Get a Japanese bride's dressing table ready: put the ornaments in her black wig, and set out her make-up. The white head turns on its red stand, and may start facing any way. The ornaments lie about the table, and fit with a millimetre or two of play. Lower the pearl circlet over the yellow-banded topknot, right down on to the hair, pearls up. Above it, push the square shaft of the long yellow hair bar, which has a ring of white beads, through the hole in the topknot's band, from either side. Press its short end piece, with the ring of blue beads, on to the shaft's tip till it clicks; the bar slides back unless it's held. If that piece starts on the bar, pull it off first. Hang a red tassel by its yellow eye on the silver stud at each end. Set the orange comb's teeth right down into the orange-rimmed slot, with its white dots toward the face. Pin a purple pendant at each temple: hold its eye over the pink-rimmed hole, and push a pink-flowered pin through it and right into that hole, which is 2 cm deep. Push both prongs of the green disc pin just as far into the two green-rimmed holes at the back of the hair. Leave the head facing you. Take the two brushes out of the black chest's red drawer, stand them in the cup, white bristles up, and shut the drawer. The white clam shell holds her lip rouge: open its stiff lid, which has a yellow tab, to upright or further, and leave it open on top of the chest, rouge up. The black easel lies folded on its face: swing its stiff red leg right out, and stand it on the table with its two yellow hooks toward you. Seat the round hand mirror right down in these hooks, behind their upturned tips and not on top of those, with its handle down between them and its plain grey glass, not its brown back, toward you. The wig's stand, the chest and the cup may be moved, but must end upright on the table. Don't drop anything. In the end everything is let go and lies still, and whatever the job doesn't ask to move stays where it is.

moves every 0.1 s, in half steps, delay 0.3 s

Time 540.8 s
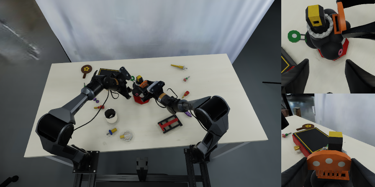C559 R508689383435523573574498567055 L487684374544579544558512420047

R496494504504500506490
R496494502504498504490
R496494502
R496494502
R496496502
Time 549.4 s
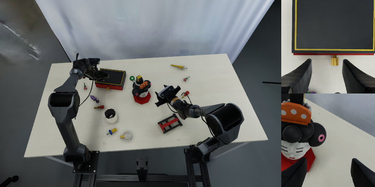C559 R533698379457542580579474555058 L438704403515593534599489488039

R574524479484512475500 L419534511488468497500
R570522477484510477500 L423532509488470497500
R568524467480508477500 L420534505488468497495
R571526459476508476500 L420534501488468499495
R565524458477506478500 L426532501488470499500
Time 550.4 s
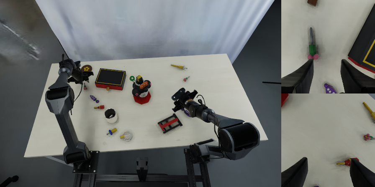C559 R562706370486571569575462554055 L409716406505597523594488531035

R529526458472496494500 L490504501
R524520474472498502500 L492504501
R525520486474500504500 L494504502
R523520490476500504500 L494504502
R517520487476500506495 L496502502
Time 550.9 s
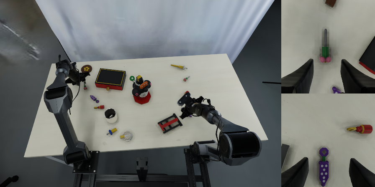C559 R571713358491586550573471562054 L405718405504598521592488538035

R515518487477500508495 L496502502
R513514489479500509500
R509512491481500509500
R506508494488500505500
R507508492487500507500
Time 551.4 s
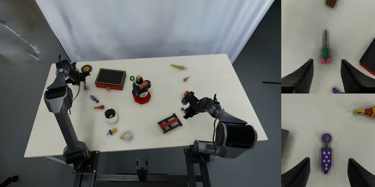C559 R576717356488593535575486564049 L404718405504598521592488538035

R507510492485500509500
R507510492483500511500
R503506492487498509500
R498502496494498506500
hold
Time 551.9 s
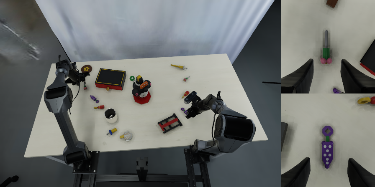C559 R579719354483596524577497564049 L404718405504598521592488538035

hold
hold
R496514504500500500495 L500514502500500498495
R493528508500500500495 L500530506500500498495
R491542513502498500493 L501544510500500496494
R489552513502498498495 L503552514
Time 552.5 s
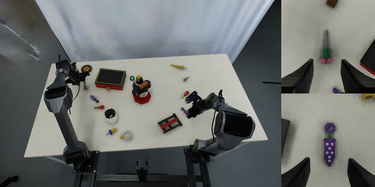C559 R579720354481596521576501564047 L404719405504598521592488538032

R489552509 L505550516506500496500
R489546507 L507544517506500496500
R492536505 L509536513
R494530502 L509530509
R496518498 L508520507
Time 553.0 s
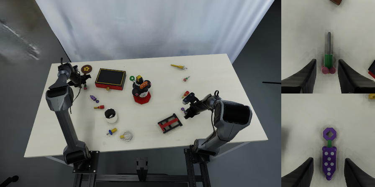C559 R577728356480596521576502565040 L404727406506598520591487539027

R498512494 L506510504
R498506494 L506504502
R499506492 L506502504
R499506492500500500490 L506502504
R499506492500500498490 L506502504
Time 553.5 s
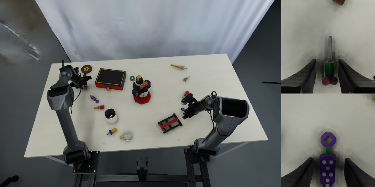C559 R576732358480596522576501564040 L404732407506598520591486539027

R500504494500500498495 L504502502
R500502496 L504504500
L504502498
hold
R500500500500500500478 L502500500500502500479
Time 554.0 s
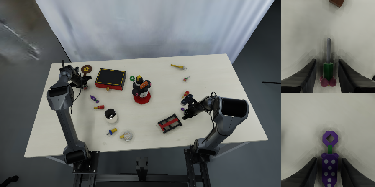C559 R576732357481596522576501565031 L404732408507597521591485539027

R500500500500500500478 L502500500500502500479
R500500500500500500491 L502500500500500500492
R500500500500500500491 L502500500500500500495
R500500500500500500491 L500500500500500500494
L500500500500500500494
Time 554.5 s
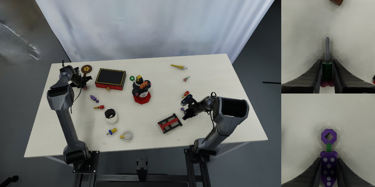C559 R576732357481596522576500565019 L404732408507597521591485538013

hold
hold
R500482500 L498482500
R500464500 L496464498
R502450502 L496450498
R500444502 L496436500
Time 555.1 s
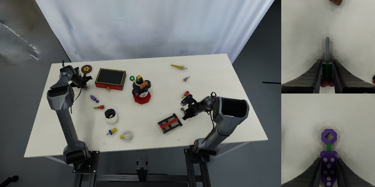C559 R576732357482596522577500564019 L404732408507597521591485538013

R500458504 L494448502
R500476504 L494464502
R500488506 L492480501
R501490508 L492484499
R501490508 L492484501
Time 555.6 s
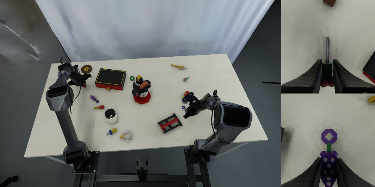C559 R576725356482596521577500564019 L405725408508597521591484538013

R501490508 L492484501
R500492506 L494486502
R502494504 L494490502
R502496502 L496496500
hold
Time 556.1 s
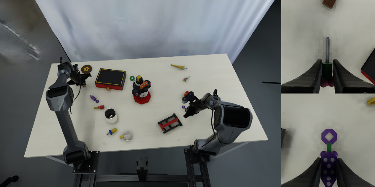C559 R576724357481596522576500565019 L405724408508597521591484538013

hold
hold
hold
R488500501506494496490 L500500500500498500489
R476500500513488493490
R460498499523482488490
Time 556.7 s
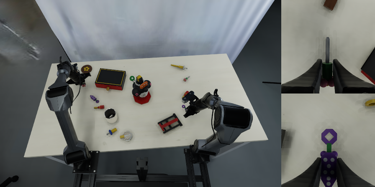C559 R576724357481596522576500565019 L405723408507597521591485538013

R452500497529478482490
R448496504531476482490 L529494492500502494490
R447492512533476484490 L557484486501504490490
R463494512525484490490 L553486488501502490490
R467492516523486492490 L569484487503504486490
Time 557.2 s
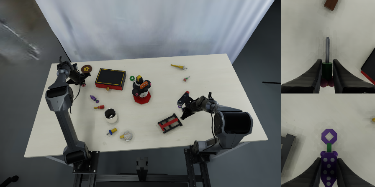C559 R569723357485594531568487572019 L405723408507597521591485538013

R465492520520488493490 L579484481503504484490
R456490523522486494490 L588480478503502480490
R469494516516490495490 L567484487503502486490
R467494516517488493490 L565484484503502486490
R461494515519486493490 L570482479503502484490
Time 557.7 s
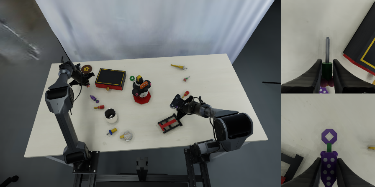C559 R560720361485588545556470577019 L416719403515597521590478537013

R453490519523484492490 L582480472503502482490
R465492516517488493490 L565484480503502486490
R465490514517490493490 L566486476503502486490
R457486513520488495490 L568484471501502484490
R447480518524484496490 L579480463501502482490
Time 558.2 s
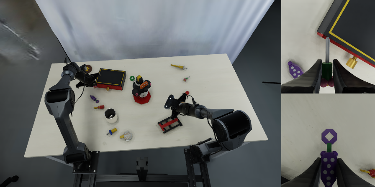C559 R552718364482582555547458578019 L429714399524594522588469536013

R461484515520490497490 L562486474501502486490
R455482513520488497490 L564488472501502484490
R447480508522486499490 L570490469501502484490
R439476508526484500490 L581488461499502482490
R455480509520490499490 L562492472499502486490
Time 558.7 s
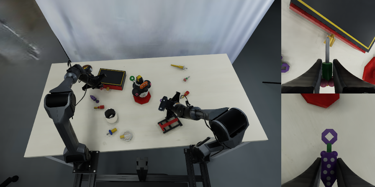C559 R543715366478575562538448576019 L442710392533592522585461536013

R454478505520488501490 L562494472499502484490
R446474500522488501490 L568498469497502484490
R438470496526486502490 L581498461497502482490
R452476499520490501490 L564500472497502486490
R456478501522492501490 L564500470497502486490
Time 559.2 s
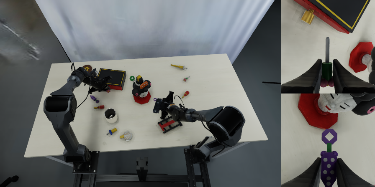C559 R532711366471567569530438573019 L454707385542588520581453535013

R452478501524490502490 L567498464497500484490
R442476500526490502490 L577498455495502482490
R456478503520494503490 L560500466495502486490
R459486511522498501490 L559498464495500486490
R460492521526500500490 L563498458495500484490
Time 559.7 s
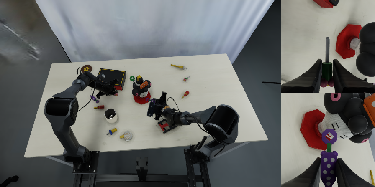C559 R521707365464556574524429566019 L468706378551584517576446536013

R454494527530502498490 L572496449493500481490
R466492522524502500490 L555498462495500486490
R473494520522504499490 L558492468495498486490
R479498521520504499490 L560488472497498484490
R481500521520504499490 L562486470497498484490
